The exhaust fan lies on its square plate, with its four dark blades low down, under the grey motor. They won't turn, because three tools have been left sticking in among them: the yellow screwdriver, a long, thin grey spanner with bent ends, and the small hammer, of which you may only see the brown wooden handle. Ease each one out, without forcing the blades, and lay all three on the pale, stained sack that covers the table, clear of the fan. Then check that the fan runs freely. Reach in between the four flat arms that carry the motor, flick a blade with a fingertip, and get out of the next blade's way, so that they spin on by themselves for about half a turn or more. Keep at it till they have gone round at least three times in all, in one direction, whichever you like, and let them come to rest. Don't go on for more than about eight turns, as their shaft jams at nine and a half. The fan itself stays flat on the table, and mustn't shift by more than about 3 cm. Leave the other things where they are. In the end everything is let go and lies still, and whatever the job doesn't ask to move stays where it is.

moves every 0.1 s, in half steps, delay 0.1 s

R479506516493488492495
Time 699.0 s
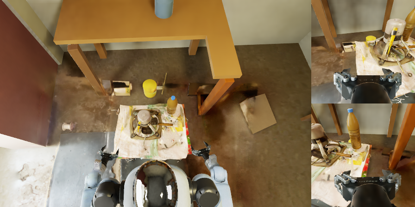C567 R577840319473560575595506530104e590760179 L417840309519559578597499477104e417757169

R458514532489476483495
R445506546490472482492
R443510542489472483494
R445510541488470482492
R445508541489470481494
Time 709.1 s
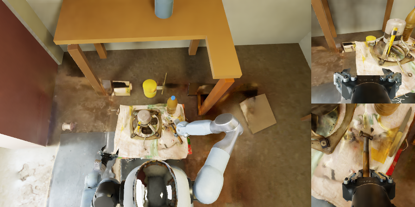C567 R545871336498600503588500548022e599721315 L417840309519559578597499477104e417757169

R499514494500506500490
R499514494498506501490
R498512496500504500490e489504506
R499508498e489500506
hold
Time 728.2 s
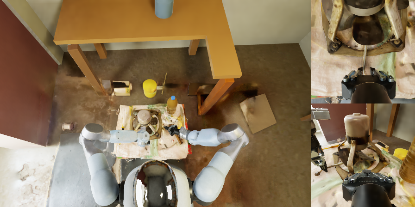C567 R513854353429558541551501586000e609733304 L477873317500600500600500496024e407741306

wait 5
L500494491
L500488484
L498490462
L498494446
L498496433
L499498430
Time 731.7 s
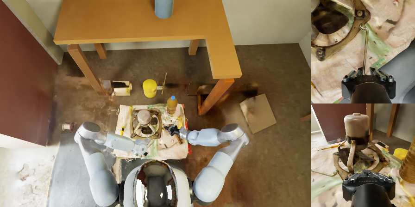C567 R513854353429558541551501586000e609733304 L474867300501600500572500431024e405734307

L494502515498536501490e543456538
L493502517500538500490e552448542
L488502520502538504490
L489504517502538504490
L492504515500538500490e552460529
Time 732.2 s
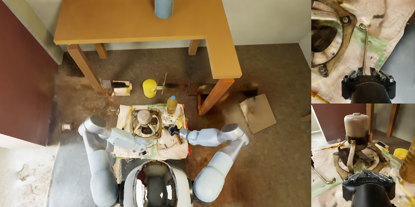C567 R513854353429558541551501586000e609733304 L474867304501600500540500408024e415724315

L491504516498536501490e559454529
L488504520502538504490
L491506516502538504490
L495512507499522503490
L495514507500508500490
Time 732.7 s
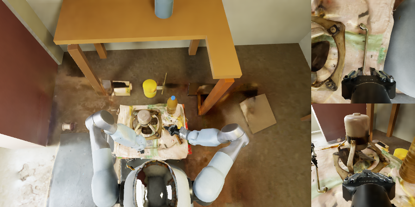C567 R513854353429558541551501586000e609733304 L473868307500600500511500401024e425718320

L496516505
L495518498498502501490e515508503
L499518498498504501490e518508504
L497516499
L497512499
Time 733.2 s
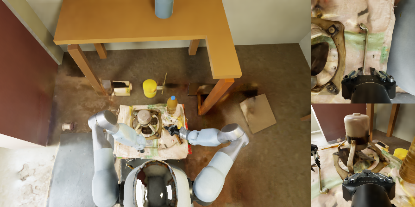C567 R513854353429558541551501586000e609733304 L473872308500600500508500400024e428719320

L499508498
L501504497
L500504496
L500502496
L501502497
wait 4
L499500498500500500528
L499500498500500500528
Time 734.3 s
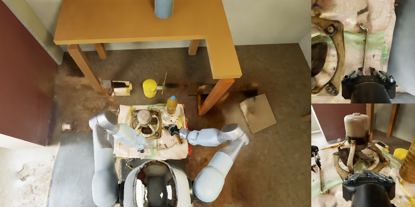C567 R513854353429558541551501586000e609733304 L473873308500600499508499400027e428720320

L499500498500500500524
L500500500500500500508
hold
hold
hold
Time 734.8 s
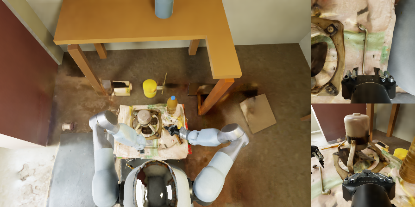C567 R513854353429558541551501586000e609733304 L473873308500600499508499400051e426717320

hold
L495460498
L490420499502498499500
L478422505506488490511
L469442501507478480511
L451454493507472480518
L452454492507472480513
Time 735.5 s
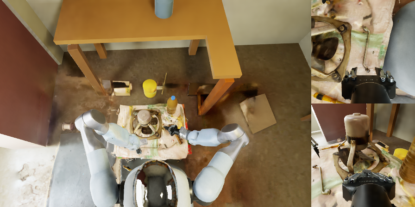C567 R513854353429558541551501586000e609733304 L466857307511599505522502402065e411707313

L453456494506474478518
L451456494507472480512
L449456494507472480517
L453456494506472478512
L450458495507472480518
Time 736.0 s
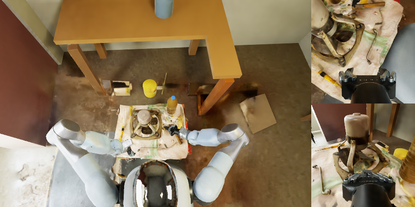C567 R513854353429558541551501586000e609733304 L454847306528595516546502411091e387699296

L452456496507472480512
L471474497502484487508
L492490502e482500471
L501496506e492504489
L500498504
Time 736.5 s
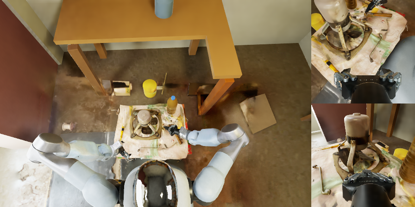C567 R513854353429558541551501586000e609733304 L447841305534591522556500417103e375696281

hold
hold
R475500495501500502500
R449500494
R431500485500500504500
R433498486e483530502
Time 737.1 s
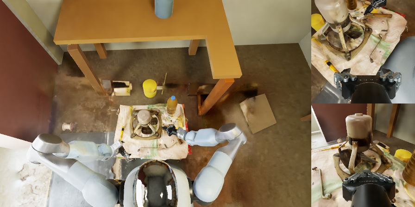C567 R505854352429556542551500586000e606736306 L448841305534591522556499417103e375696280

R441520500e474540503
R443534522
R461534525
R466522539
R460514549
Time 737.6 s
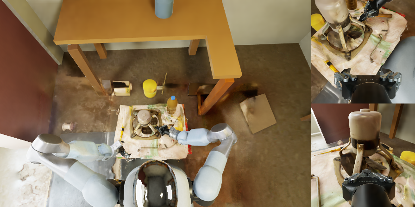C567 R493861356429556542551502586000e598743308 L448841305534591522556500417103e375696280

R466504541
R488472561e497496504
R502448583e512478505
R522432579
R540438549
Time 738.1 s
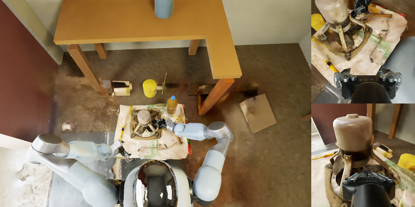C567 R490855369429557541551502586000e596743310 L448841305534591522556500417103e375696280

R544458501
R537466475
R517482477
R501494490
R494498497e504506495
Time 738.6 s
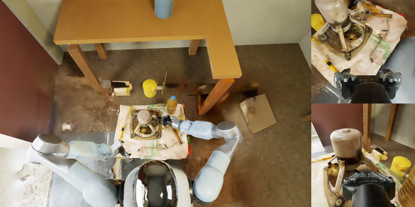C567 R498846371429556542551501586000e604735307 L448841305534591522556500417103e375696280

hold
hold
hold
hold
hold
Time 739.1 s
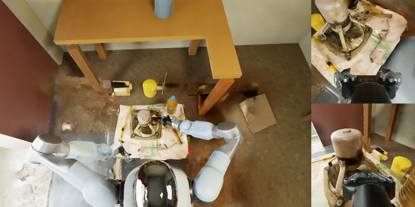C567 R498846370429556542551501586000e604736307 L448841305534591522556500417103e375696280

hold
hold
R516508482
R533518464
R541526455
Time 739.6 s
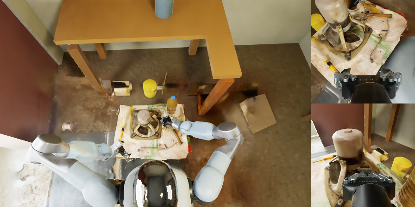C567 R501847367428556542551501586000e606736306 L448841305534591522556500417103e375696280

R539524454499500498500
R521512472
R519512476
R521512475
R528518471e520508478
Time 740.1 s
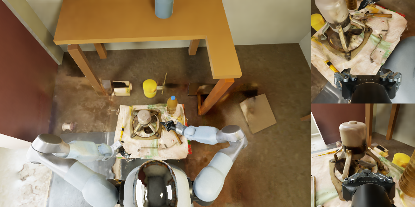C567 R508851359429556542551501586000e610736302 L448841305534591522556500417103e375696280

R522512477e518506479
R516508482
R511504487499500498500
R509506488
R510506490
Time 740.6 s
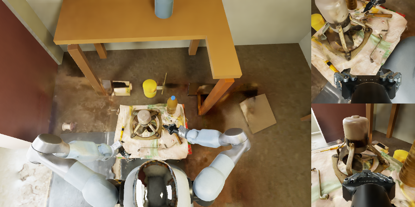C567 R511853355429557541551501586000e613737298 L448841305534591522556500417103e375696280

R510506490
R512506489
R509504491
R504504495
R502502499
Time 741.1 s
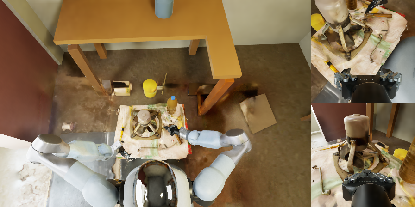C567 R513854353429557541551501586000e613738298 L448841305534591522556500417103e375696280

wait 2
R481508508
R461516517
R447518520
R452520524
R453520523
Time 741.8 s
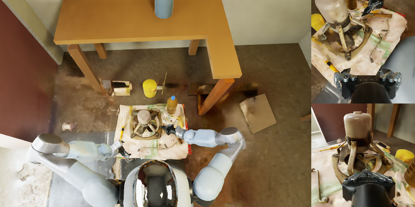C567 R503858356429557541551501586000e607742301 L448841305534591522556500417103e375696280

R454520525e468534508
R455526534e461538508
R454532541
R468526538
R469482551
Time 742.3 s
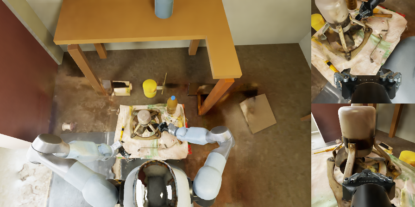C567 R491864363429557541550501586000e599748305 L448841305534591522556500417103e375696280

R459442568
R496406559
R550404530e571446480
R565432503e575458466
R540454478
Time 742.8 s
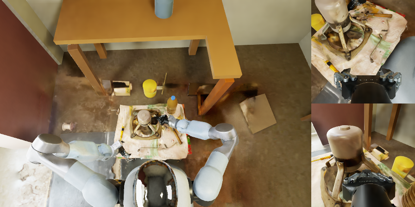C567 R497847373430558542552500586000e603741305 L448841305534591522556500417103e375696280

R510476476
R503492494
hold
hold
hold
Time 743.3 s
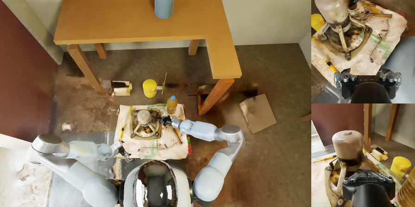C567 R499844370429557541551501586000e608738303 L448841305534591522556500417103e375696280

hold
hold
hold
hold
hold
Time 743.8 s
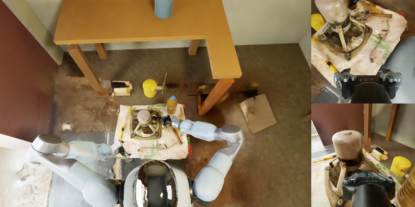C567 R499844370429557541551501586000e609738302 L448841305534591522556500417103e375696280

R516510482
R529520466
R539530454
R536528453
R532524458
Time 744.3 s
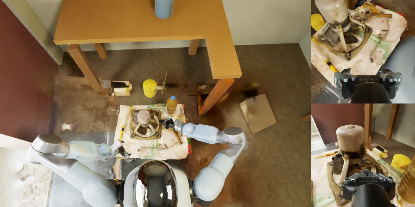C567 R505848363429557542551500586000e612739299 L448841305534591522556500417103e375696280

R527522465
R521518472e515510478
R514510483e511510483
R511506487
R509504488
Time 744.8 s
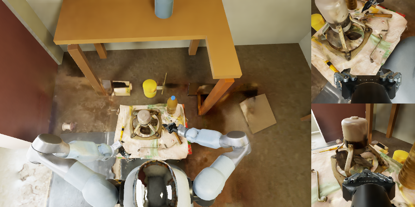C567 R510852357430558541551500586000e615740295 L448841305534591522556500417103e375696280

R511508487
R509508488
R509508488
R509508488
R509508488
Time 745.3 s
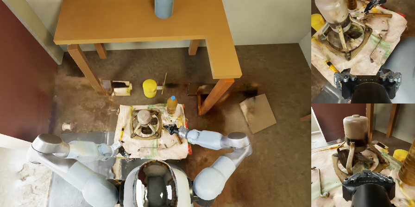C567 R512854354429557541551500586000e616740293 L448841305534591522556500417103e375696280

R509504491
R506502494
hold
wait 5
R473500496
R448502492
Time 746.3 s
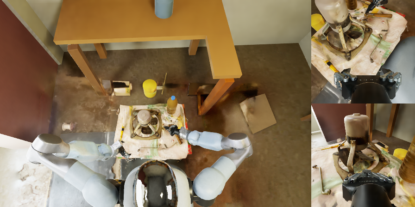C567 R513855353430558542552500586000e616742293 L448841305534591522556500417103e375696280

R429500486500498504500
R433498491
R443518508
R445534525e457548512
R463534529e464542506
